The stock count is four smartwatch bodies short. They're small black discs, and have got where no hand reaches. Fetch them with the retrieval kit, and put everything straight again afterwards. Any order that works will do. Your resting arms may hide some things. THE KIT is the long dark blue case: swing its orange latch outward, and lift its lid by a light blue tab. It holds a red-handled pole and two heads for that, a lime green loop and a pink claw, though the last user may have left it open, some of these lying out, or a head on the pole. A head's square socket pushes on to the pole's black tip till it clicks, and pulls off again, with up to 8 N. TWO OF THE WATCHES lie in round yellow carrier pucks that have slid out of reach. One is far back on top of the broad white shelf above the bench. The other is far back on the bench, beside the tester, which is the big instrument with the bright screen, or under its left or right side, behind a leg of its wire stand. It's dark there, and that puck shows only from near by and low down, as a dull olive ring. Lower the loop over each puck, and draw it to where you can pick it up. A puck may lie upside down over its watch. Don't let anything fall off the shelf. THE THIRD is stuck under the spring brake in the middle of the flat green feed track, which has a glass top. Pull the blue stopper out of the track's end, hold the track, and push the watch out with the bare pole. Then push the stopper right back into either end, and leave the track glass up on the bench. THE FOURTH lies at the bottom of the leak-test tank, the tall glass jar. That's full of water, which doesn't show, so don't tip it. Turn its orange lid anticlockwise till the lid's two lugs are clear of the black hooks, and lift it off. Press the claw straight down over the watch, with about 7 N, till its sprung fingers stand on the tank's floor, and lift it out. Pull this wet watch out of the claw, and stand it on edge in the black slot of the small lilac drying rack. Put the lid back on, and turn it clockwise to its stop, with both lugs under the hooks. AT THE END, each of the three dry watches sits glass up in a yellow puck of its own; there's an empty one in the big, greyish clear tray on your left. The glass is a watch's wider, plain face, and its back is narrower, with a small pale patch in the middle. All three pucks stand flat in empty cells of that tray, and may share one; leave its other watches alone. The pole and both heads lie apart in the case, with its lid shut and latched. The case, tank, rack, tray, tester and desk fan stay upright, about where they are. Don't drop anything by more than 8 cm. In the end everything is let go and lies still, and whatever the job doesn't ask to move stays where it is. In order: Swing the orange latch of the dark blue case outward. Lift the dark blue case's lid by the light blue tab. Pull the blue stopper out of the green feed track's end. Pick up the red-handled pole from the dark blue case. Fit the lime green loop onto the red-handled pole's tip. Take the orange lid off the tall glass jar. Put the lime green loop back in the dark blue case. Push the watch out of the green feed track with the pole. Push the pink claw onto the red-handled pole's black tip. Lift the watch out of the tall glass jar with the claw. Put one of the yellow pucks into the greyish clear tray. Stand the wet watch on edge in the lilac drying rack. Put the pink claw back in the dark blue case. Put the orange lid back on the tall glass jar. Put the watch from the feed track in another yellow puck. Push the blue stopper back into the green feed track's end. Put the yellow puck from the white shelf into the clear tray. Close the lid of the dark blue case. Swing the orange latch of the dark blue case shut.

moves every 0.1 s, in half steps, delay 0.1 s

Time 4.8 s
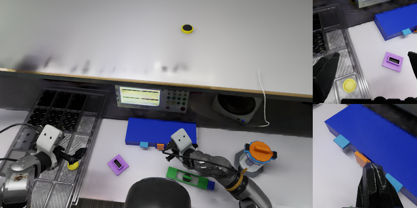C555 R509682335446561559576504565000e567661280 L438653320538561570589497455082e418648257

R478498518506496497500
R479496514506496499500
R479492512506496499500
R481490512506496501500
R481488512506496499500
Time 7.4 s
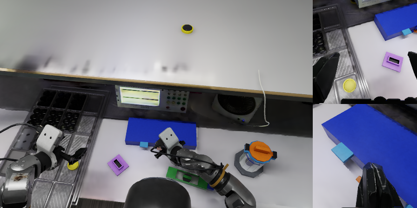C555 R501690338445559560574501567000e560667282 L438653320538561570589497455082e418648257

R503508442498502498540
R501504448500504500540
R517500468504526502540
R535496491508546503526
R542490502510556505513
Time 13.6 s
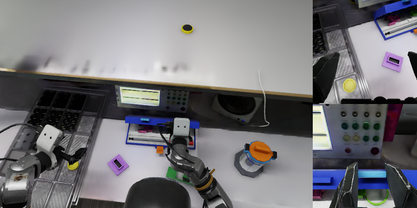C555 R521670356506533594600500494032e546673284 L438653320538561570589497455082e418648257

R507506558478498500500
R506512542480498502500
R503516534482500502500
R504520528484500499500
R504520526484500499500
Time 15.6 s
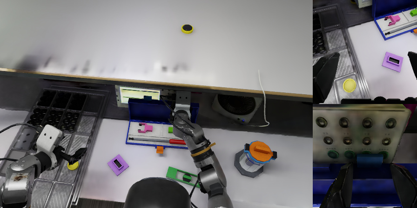C555 R522671373505550586600501494045e540659296 L438653320538561570589497455082e418648257

hold
hold
hold
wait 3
R499492490 L546520496500520498490
R498482480 L591540490502540498490
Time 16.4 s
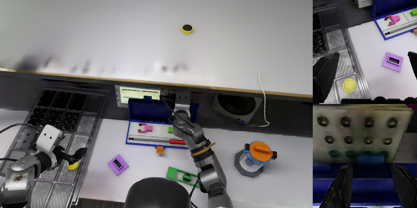C555 R522671373505551586600500495045e541659296 L438654320539561569589496454078e418649258

R496474472 L627554485502558496495
R497476470 L635558482502562498500e502518504
R528480457499484510521 L635558482502562498500e501506510
R557484447500466518521 L635556482502560496500
R568486428500450518512 L635554480502560496500
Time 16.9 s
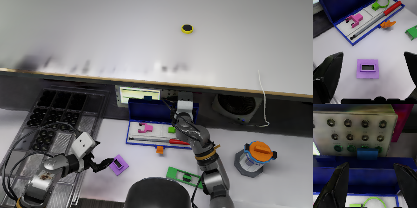C555 R528667366498551586600503501064e548660292 L465666317566558548561496421072e419653261

R547488416497438516500 L635558478501562494500
R526496405495434507500 L632562476499560494500
R519504402494436499500 L628568476498560496500
R507514399493436491500 L626576475496558498500
R505520399493438485500 L622582473494558503500
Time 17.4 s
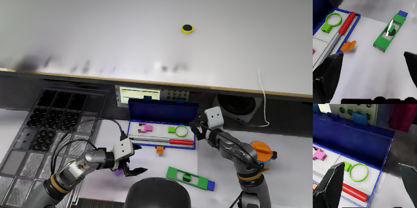C555 R538668346459556572589507545065e570658277 L494675315584552515520498402072e426657277

R509524403492442481500 L620580473496558504500
R511534403490444479500 L618574475500558504500
R518542404488446475500 L619568479504558502500
R522546404486446473500 L617566482504558502500
R528552405483448471500 L573542487506540501500
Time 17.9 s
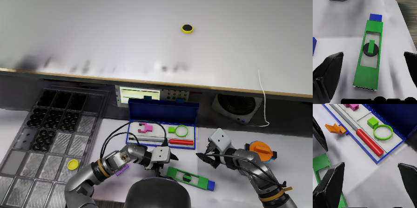C555 R541677324445571543562501578065e580650262 L522690310583551477476496403072e443668293

R532558405483450469500 L528522498506518503500
R536564406483450467500 L502502500504506502500
R538566406483450467500 L506490497504504498500
R527544441488468479500 L508486497504504498500
R514520475495486490500 L508486497506504497500
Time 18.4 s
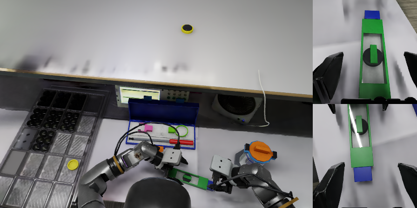C555 R547690305452587513531503595065e581643254 L524694310580553472470496405072e451670296

R506504495 L508488497504504498500
R506502499 L506492497
R506502499 L502496500
R508502499
R506502499
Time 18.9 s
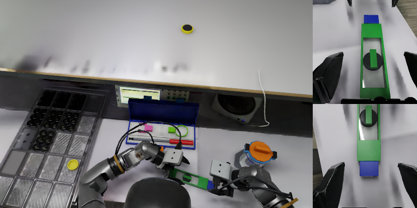C555 R547690304452587512530503595065e582643253 L525693309580552472468497405072e451669297

R504500502
R504500502
hold
hold
hold
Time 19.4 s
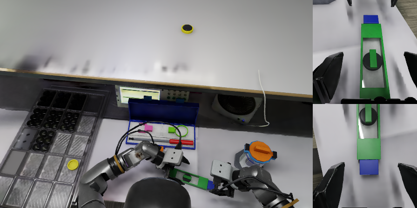C555 R547690304453587513530503595065e581643253 L525693309580552472468497405072e451670297

R500518498500500498483 L508516497500500500481
R500532496500500498483 L513528493500500500481
R497534494500498500490 L510534495500498502490
R497530494 L509532493
R498528496 L508528495
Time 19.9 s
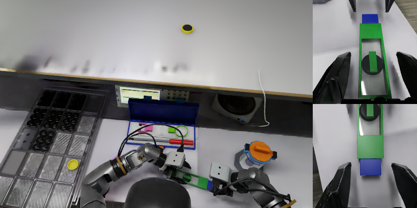C555 R547695304453588512530502595049e581645253 L527696309580553472468498405054e453671296

R496526496 L508528495
R498520498 L505520493
R498516498 L504520496
R498514498 L503518494
R496514500 L504518496
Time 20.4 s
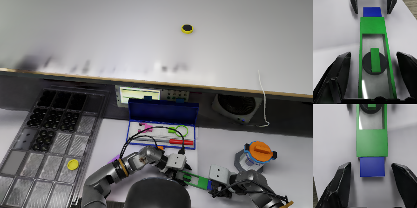C555 R548699303453588512530503595049e581648253 L528700308580553473469498405054e454673296

R496514500 L506518495
R496516498 L506518495
R496510498 L504516496
R494506501 L500512496
R494504499 L500508496
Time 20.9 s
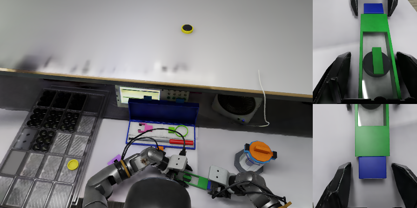C555 R548701304454588512530502595049e581649253 L529702308580553473469499405054e455673295

R496502498500500502460 L499506494498500500460
R496502498500500500460 L499508494498500500460
R496500498500500500465 L500508496498500500460
R496500498498500502471 L500506496498500500463
R494500499498498502471 L500506496498500502463
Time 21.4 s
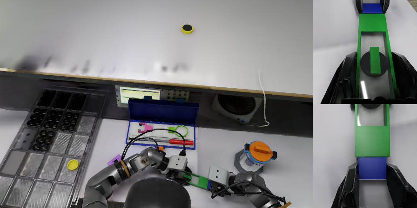C555 R548701304454588513531502595030e581649253 L529702308581552472468499405038e455674295

R496500498500498502471 L498506498498500502463
R496500498 L500506496
R496500498 L500506498
L498506498
L498506498
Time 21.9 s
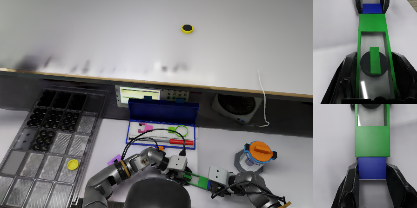C555 R548701304454588513530502595030e581649253 L529702308581552472468499405038e455674295

L498506498
L500506498
L500506496
L500506498
R506500495 L498506498
R513500493 L498506498
R519500492 L500506498
R524500494 L498506498
R524500496 L496506500
R522500498 L496504502
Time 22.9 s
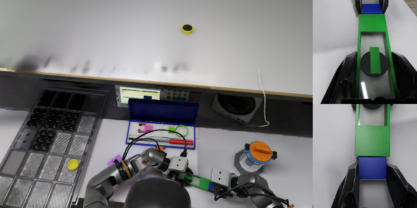C555 R549701303451586513528501596030e581649251 L530702307581552471467499406038e456674295

R522500498498504496490 L496504502
R524500498498504496490 L496504502
R526500496497504494490 L496504502
R526500498497504494490 L496504502
R520500498 L496502502
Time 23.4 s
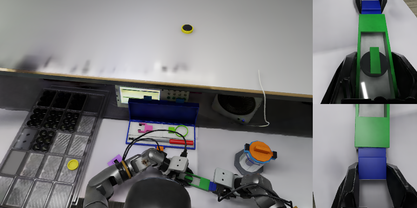C555 R552701302452587513529502596030e581648251 L530702307581552471467499406038e456674295

R514500501 L496504502
R512500501 L496504502500498502519
R510500501 L496502502500498502519
R510500501 L498502502500498500516
R510500501 L502496498
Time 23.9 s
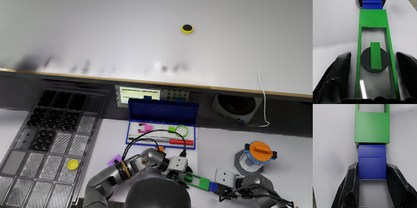C555 R553701302453587513529502596030e581648250 L529703307580553472468498405055e455674295

R508500501 L504494498
R504500502 L502496498
L502496498
L502496498
L502496498
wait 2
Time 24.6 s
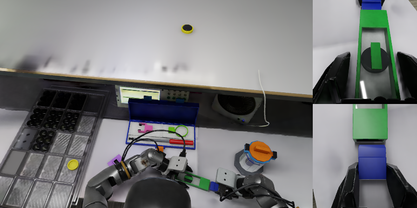C555 R554701302454588513530502595030e581647250 L530703307580553473469498405056e455674295

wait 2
R502490500 L502478502
R504478498 L500458500
R504468498 L500442500
R500466500 L502434500
R512470503502514504490 L504454500
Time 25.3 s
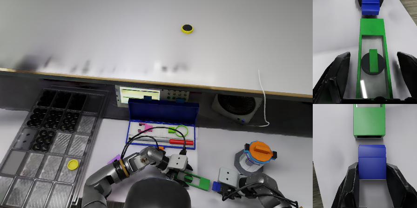C555 R555698301455588512531503595030e581644249 L529696307580553473469498405056e454672296

R524474504502528502490 L502476500
R537478507504544502490 L502490500
R542476516506552501490 L502492502
R546478518508556501490 L502492502
R548480520506556501490 L502492502
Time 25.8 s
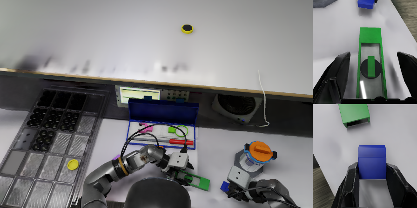C555 R564695300461589524559504580030e581639245 L529693307580553472469498405056e454671297

R534502517506540501490 L502494502
R521528512506524501490 L502496502
R510544503502512502490
R504546498
R502530498
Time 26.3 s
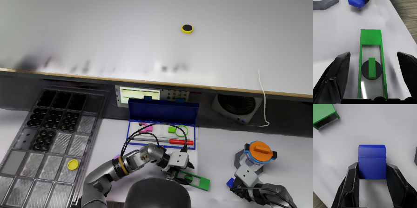C555 R568699303465587534574503568030e581642243 L529692307580553472468498405056e454671297

R502518496
R502506498500500498517
R500502500502500500517
R500502500502500500515
hold
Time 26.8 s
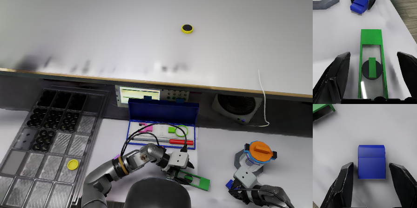C555 R569701302466588534574503567045e581643243 L529693307580553472469498405056e454670297

hold
hold
hold
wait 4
R500480500 L473490508522492494500
R500460500 L445480517541486486500
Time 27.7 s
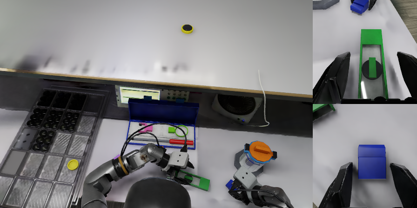C555 R569701302466588535574502567045e581643242 L528692308581553474470500405056e450670295

R496444502 L427470519559482481500
R493438507 L429466518562484478500
R464460525508502519505 L435458516566486476500
R437484542513506535505 L432458522566484478500
R401504543508488543500 L432456520568484478500
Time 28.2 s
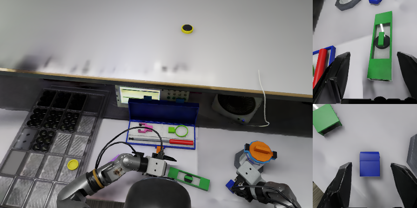C555 R564691306459583539574505567049e580641244 L512688313589544509487543411056e434669283

R382518531500470540500 L428458523568484478500
R372522526495452531500 L428458521566484478500
R371526522492444521500 L426460521566484480500
R384526528488442503500 L424462521567482482500
R393524540489444489500 L421464519565482482500
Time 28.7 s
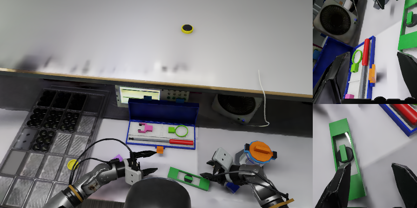C555 R536691317431568523545515588050e577652262 L496680318591517538509580441056e426667269

R413514560491450469500 L421468517563482482500
R432514570492456455500 L419470517563482482500
R455508580495466442500 L419474515561482483500
R469506585496474438500 L417478513559482485500
R486502590500480434500 L444494505536488493500
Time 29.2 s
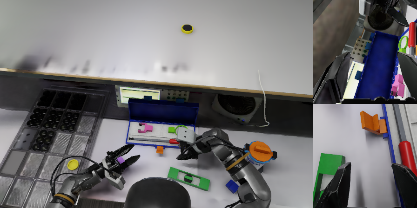C555 R517690335449586501515508599050e561652289 L479672324583480551530595489056e426670263

R494496595504482433500 L474506498514496501500
R510494565504492453500 L492506497
R519500528502498474500 L496506496
R527498512503504490500 L498506496
R507492505503498494500 L498508498
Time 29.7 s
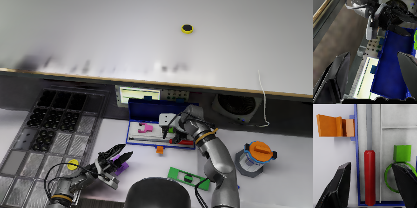C555 R515690346474597499509504599050e541644300 L476671324582475551531595496056e428672263

R505490506 L498506498
R503490506 L498506498
R500490504 L500506498
R498492504
R498496502
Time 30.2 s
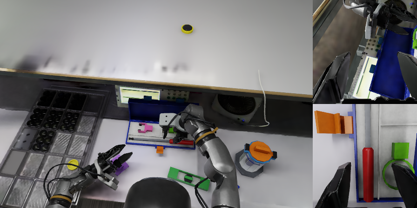C555 R516689347476597499508503600050e541643301 L476672324582476551530595496056e427672263

hold
hold
hold
R498512498500500500475
R498522496500500502475
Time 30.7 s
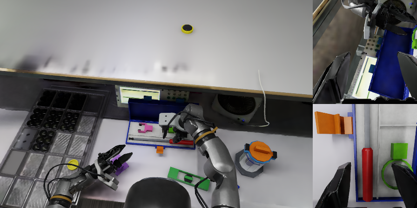C555 R516689347476597500508502600040e541644301 L476672324582476552530595495056e427672262

R495532494500500502485
R495536492
R496522496
R496520496
R498522498
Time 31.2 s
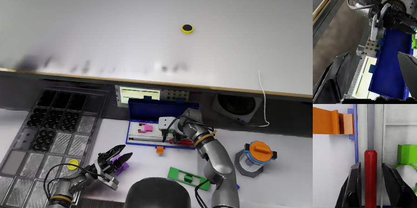C555 R515694346476597500508502600025e541646300 L476672324582476551530595495056e427672262

R498524498
R500516498
R500514498
R500516498
R500518498
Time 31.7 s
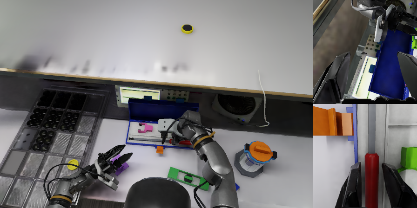C555 R515697346476597500508502600025e540648300 L476672324582476551530595495056e427672262

R500518498
R500518498
R500512498
R500508498
R500506498
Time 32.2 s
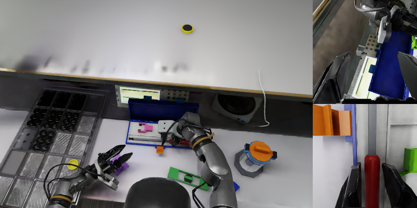C555 R515699346476597500508502600025e539649300 L476672324582476551530595495056e427672262

R500506498498500500475
R500506496498498500475
R500504496498498500483
R500504498498500500483
R500504498498500500483
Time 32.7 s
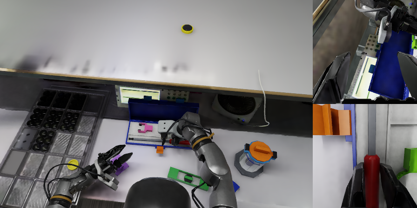C555 R515700346476597500508502600018e539649300 L476672324582476551530595495056e427672262

R500504498
R500504496
R500504498
R500504498
R500504498
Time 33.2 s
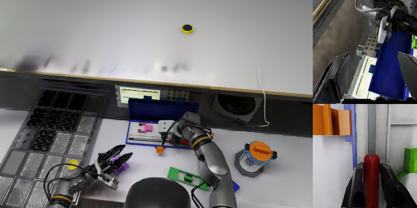C555 R515700346476597499508503600018e539649300 L476672324582476551530595495056e427672262

R498504496
R500504496
R500504496
R500504498
R500504498
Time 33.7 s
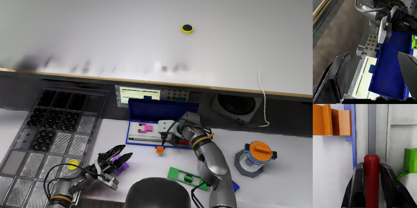C555 R515700346476597499508502600018e539649300 L476672324582476551530595495056e427672262

R500504498
R500504498
R500504496
R499484492 L532500517502498504500
R499464490 L563504533507496507500
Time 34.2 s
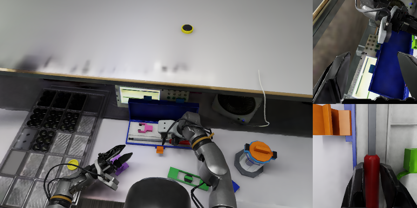C555 R515700346476597499508503600018e540648300 L477673325583477552529596495056e429673264

R499446490502500502490 L588502544511494509500
R495438492 L592508546511494511500
R497436506520498516490 L592510546509494511500
R498438518531496529490 L592510546509496513500
R507440530542498542490 L563508529507498509500
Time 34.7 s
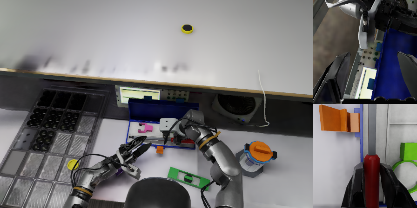C555 R518690345471596506508497600018e549647298 L496673335582478553523597504056e436679271

R493438531546494548490 L529508513503498506500
R493430533547500554490 L508506501
R493426533543506558490 L506498499
R488428525527514560490 L506498497
R488430521513522559490 L506496497
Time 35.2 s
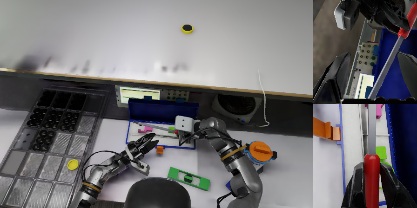C555 R520683349441575530519476595018e561653290 L499674337582480554520598505056e440681274

R485442511493530553490 L504496498
R486456501478534548490 L504496500
R481470494466532543490 L504496500
R481478490459530540490
R485480491460530542490
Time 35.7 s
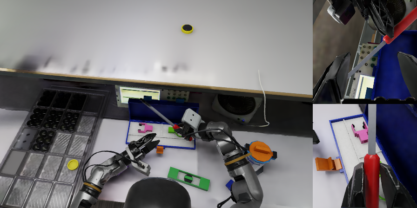C555 R517678349427559535545503589018e562658288 L500674336582480553521598505056e440681274

R487482491462532544490
R492478499470532547490
R497474506478532550490
R508470517493534555490
R514466527505534558490
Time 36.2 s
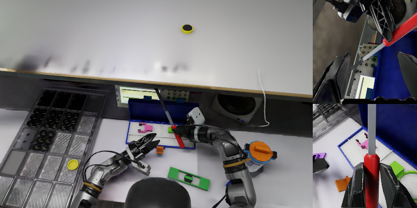C555 R516679349420543542559541570018e559664285 L500674336582479553521598505056e440681274

R521458534517534557490
R526454540527534554490
R525460536521538552490
R527458532517540553490
R516458521505538554490
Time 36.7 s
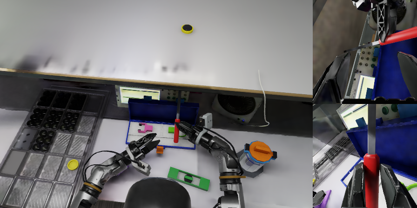C555 R520676355425507566557559557018e553675278 L500674336582479553521598505056e440681274

R511458511497538553490
R502458500489534551490
R497462492480532548490e455528468
R495462486476528546490e451522472
R491468487485514531490e474512482 Le500500500
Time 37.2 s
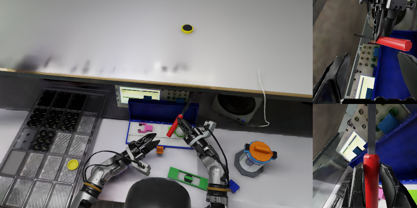C555 R521673355448495585544584531018e543682272 L500674336582479553521598505056e440681274

R493472493497504514490e495504492 Le500500500
R491478491489508517490
R485480489491506517490e485506489 Le500500500
R485478489499502514490e497504490 Le500500500
R495482494e518500496 Le500500500
